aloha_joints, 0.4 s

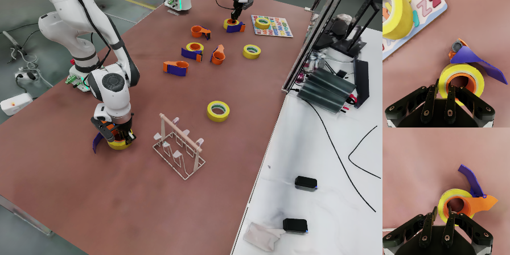R joints -29 14 -3 -141 -6 151 82, 394 -769 50, -10 -4 -99, -95 31 8, 36. L joints -9 18 9 -146 -13 163 24, 451 554 28, 1 -1 -100, -19 -98 1, 28. Camera 851 -1134 873, -22 55 -80, 89 45 6
[-0.166, 0.321, 0.163, -2.543, -0.225, 2.849, 0.425, 0.31, -0.504, 0.250, -0.047, -2.459, -0.107, 2.637, 1.438, 0.41]

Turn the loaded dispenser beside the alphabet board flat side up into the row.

[-0.166, 0.321, 0.162, -2.545, -0.229, 2.854, 0.431, 0.00, -0.507, 0.254, -0.044, -2.450, -0.095, 2.624, 1.435, 0.56]
